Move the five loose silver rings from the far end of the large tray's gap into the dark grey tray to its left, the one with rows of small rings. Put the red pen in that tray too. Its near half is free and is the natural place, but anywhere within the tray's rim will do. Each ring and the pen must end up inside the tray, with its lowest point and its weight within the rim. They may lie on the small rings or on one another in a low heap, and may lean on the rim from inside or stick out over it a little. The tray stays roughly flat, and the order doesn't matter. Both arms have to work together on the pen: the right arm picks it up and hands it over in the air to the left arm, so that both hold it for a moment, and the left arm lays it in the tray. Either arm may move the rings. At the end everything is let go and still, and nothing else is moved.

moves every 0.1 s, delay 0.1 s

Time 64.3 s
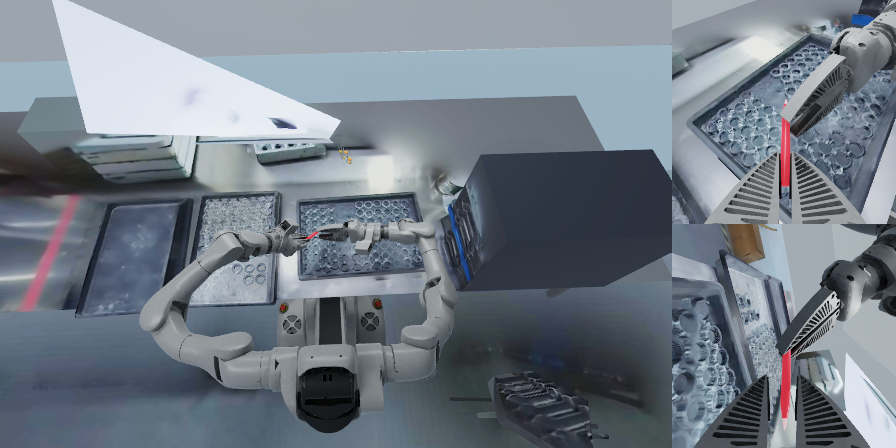C560 R477805414403520510482403519033e571779335 L468805408549576543567500425011e368736316

R508497500
R515496499
R521494492 L488501496
R523489487e531495485 L478501493e488482477
R517492483e533495481 L461506487
R513494487 L449506485
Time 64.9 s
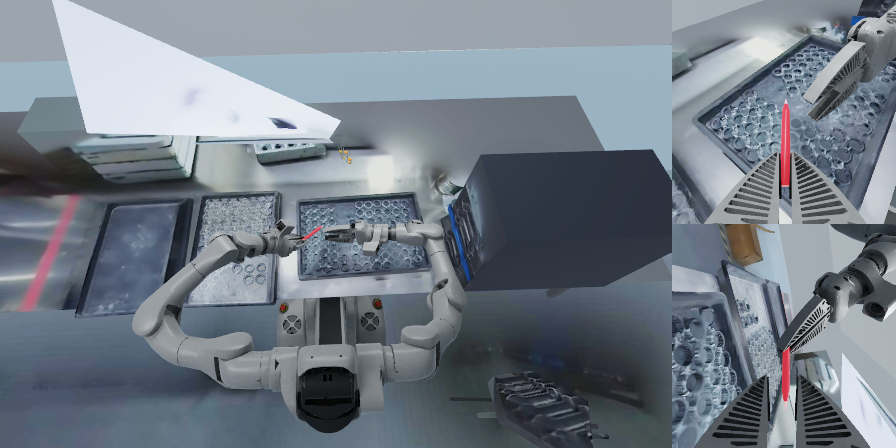C560 R485801411402519510483403519033e577778333 L463804407550575544566499425011e366733310

R506498492 L441509482
R502503496 L438512480499498501490
L437528470496497501490e494532443
Re508494500 L429536462494495501490e493551437
Re509492500 L417540458493492500490e494556430
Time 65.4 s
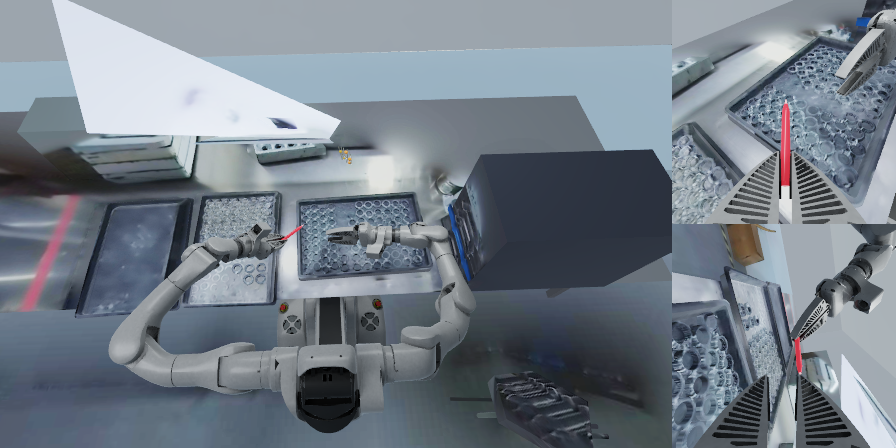C560 R487800408402519510483403519033e583777329 L444800405549572548566505425011e362726291

R503498503 L407544456492488500490e496551425
R502499502 L406547456492486500490e500540427
L417547457492486499490e503526437
L443541463492490498490
Re506493501 L456526475496493499490
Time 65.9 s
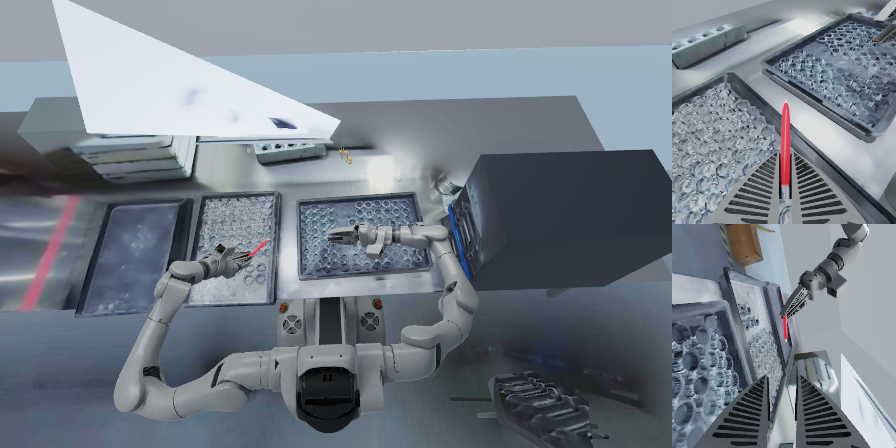C560 R487800408402519511483403519033e585775329 L410812392542574552577502436011e363742266

Re507492501 L455520481498492499490
R502498504 L455520481498492499490
R501499503 L454519482499493500490
L454518482499493500490
L454518482499493499490
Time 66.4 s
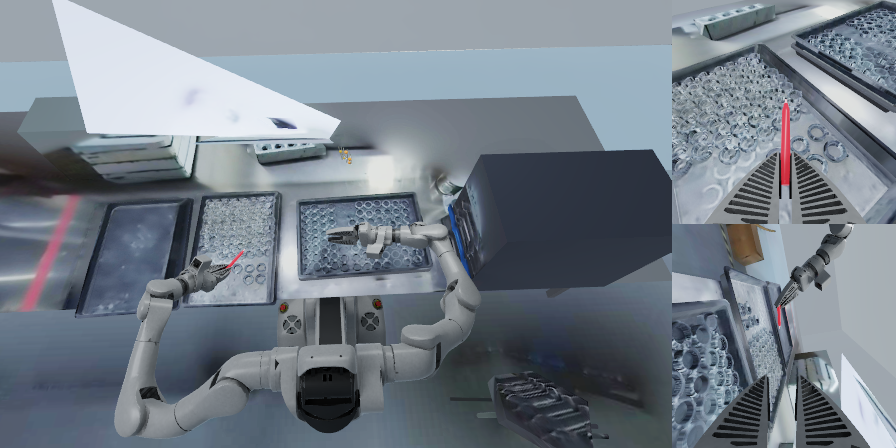C560 R487800409403520511483403519033e587773329 L387819383535575556584501447011e365745253

Re506494500 L454518482499493499490
Re507493501 L461525484499494500490
R502497503 L469531486499495500490
R501497502 L483535490
L491535493
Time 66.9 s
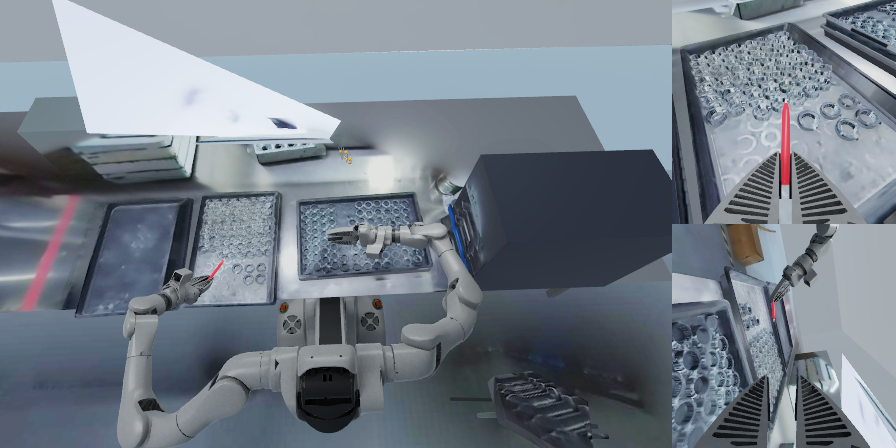C560 R487800408403520510482403519033e589772330 L368832376530575559590500456011e368747247

L496527498
L497519500
Re506493501 L499510501500500500520
Re506492501 L499505500500500500520
R502495504 L499502500500500501517
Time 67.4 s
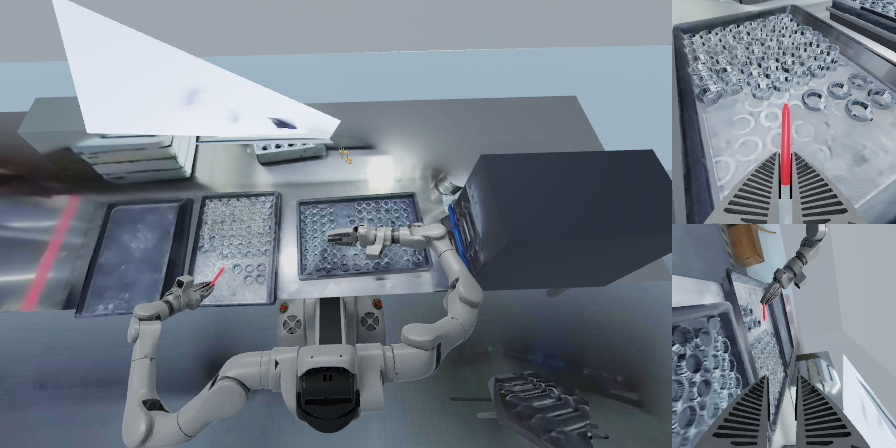C560 R487801408403520510482404519033e589771330 L367841375530575559590499456026e368750248

R501497502
L501502499
L501502498
L501502498
L500502498e498496502
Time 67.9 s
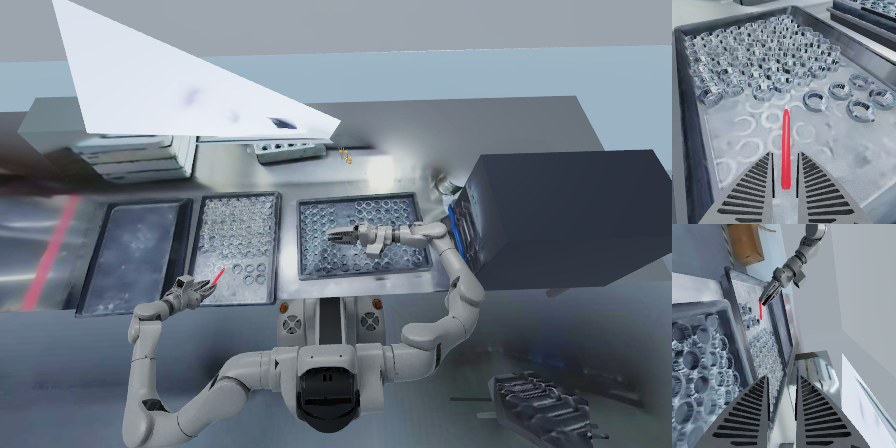C560 R487800409403520510482403519033e590770330 L367840376529575560590500456028e368750248

L500503498
L500502498
L500502498
L501502498
L501501498
L501501499
hold
L501501499
L501502499
L501502498
L501501498
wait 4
L499489498
L498477496
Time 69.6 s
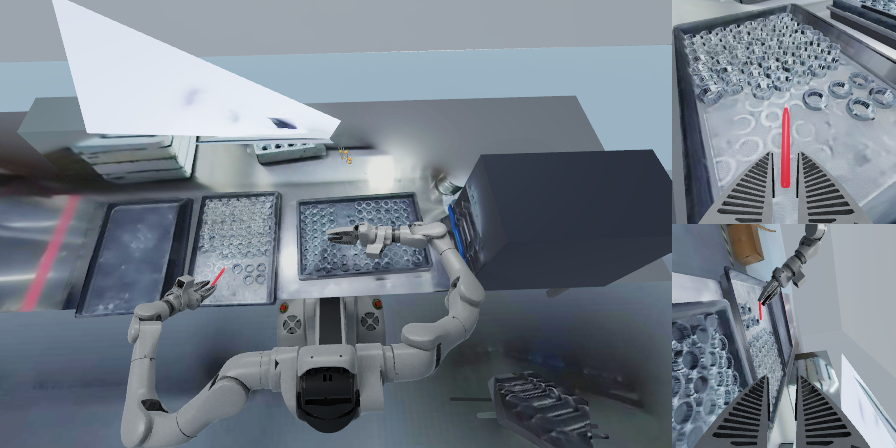C560 R487800409403520510482403519033e590770330 L366839376529575560590501456028e368748247

L499465492
L500458490
L501465490
L501476492
L501489495
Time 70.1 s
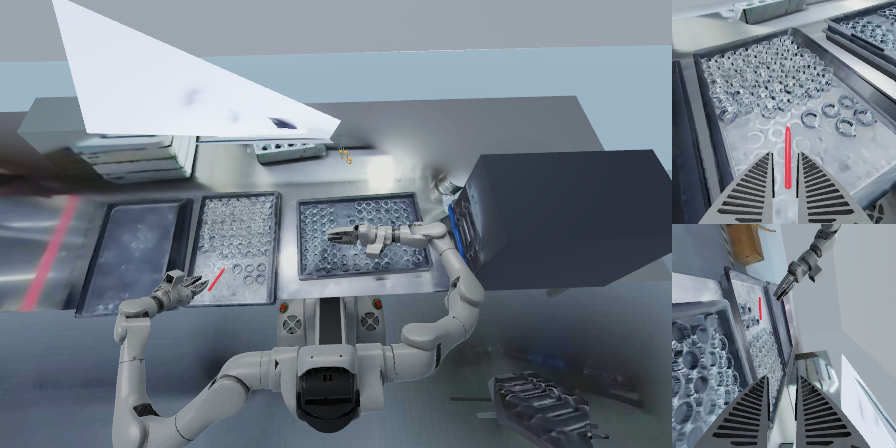C560 R487800409403520510482403519033e590770330 L365820373529575560590501456028e368743244

L502498497
L502501498
hold
hold
hold
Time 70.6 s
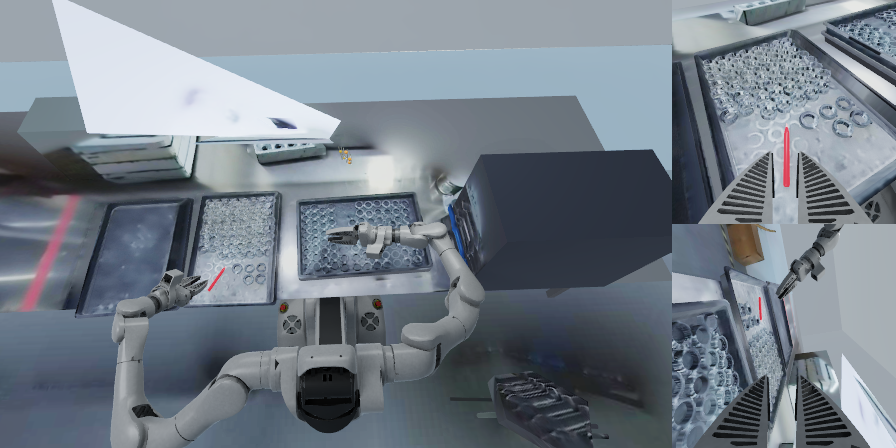C560 R487800409403520510482403519033e590770330 L365820372529575559590501456028e368742243

hold
hold
hold
hold
hold
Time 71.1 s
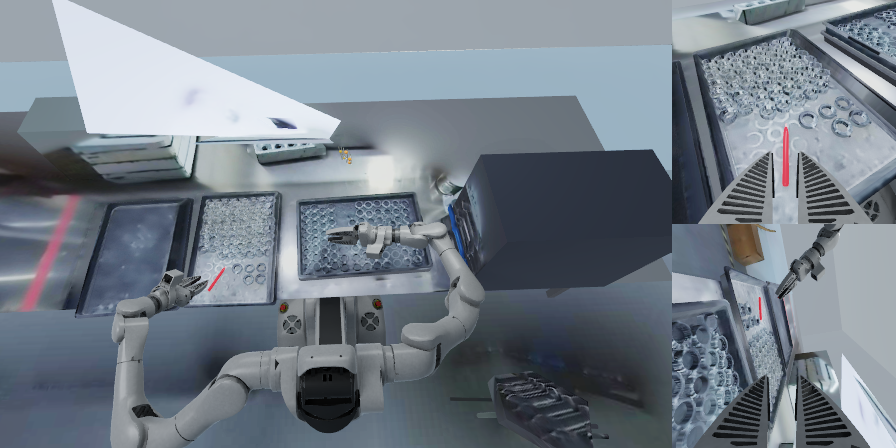C560 R487800409403520510482403519033e590770330 L366820372529575559590500456028e368742243

hold
hold
hold
hold
hold
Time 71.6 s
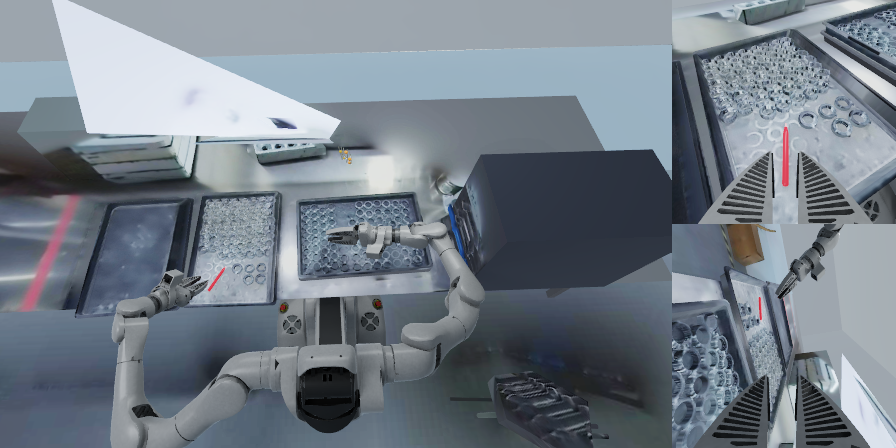C560 R487800409403520510482403519033e590770330 L366820372529575559590500456028e368742243

done
